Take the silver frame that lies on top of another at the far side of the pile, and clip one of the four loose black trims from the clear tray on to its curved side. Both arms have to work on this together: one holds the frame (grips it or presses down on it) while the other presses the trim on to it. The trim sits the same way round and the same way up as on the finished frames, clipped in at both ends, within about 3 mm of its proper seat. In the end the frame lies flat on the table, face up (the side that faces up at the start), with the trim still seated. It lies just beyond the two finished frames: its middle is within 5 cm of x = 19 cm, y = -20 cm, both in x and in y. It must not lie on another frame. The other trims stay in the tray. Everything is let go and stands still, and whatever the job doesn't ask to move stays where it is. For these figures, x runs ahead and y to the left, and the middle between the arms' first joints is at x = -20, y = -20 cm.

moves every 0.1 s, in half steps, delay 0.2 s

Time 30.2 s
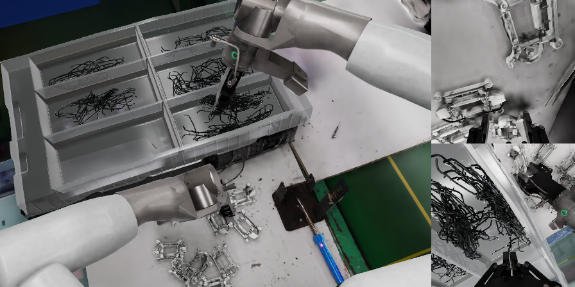C563 R501664354467592479484472405002e584597322 L509723326525594522470486594049e440615271

R565402406440506542500e644518502
R565388408444504543500e638524489
R565386418452502541500e625526481
R561396431461502536500e606526476
R549418450471502529500e579522477
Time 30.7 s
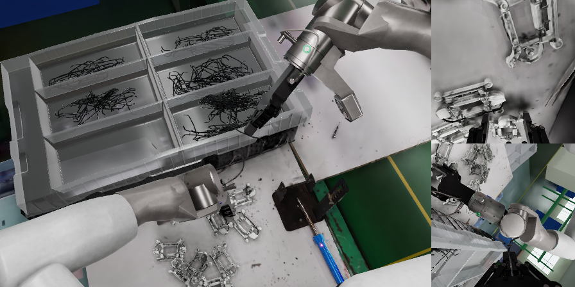C563 R515642330439552441498424435002e616601324 L509723326525594522470486594049e440615271

R531450471483500517500e545514483
R514478488495500507500e517506493
R503492496
hold
hold
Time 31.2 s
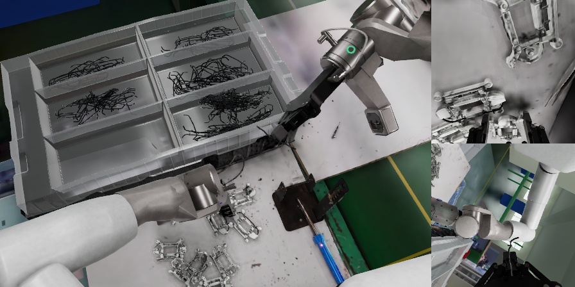C563 R523628322431530434511414450002e631605320 L509723326525594522470486594049e440615271

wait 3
R498510498503498496500e498498502
R492548497512498490500e489498504
R483598495524494480500e476496510
R481644493534492469500e463494516
R485672493543488465500e452494518
